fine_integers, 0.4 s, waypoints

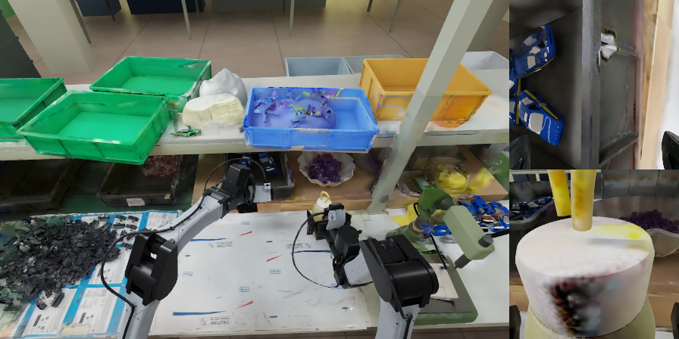R 462 -250 117, 98 14 -11, 14 -99 -2, 97. L 542 -9 146, 67 -35 -66, -72 -9 -69, 85. Camera -80 -21 890, 70 0 -71, -3 -100 -3
46188,-25049,11677,-22647,-1402,-20204,9743,54214,-865,14602,-18107,19217,-11327,8545

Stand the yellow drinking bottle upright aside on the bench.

46147,-24871,10296,-22880,-1286,-20156,9815,55582,-2790,11746,-17840,19880,-11178,8530
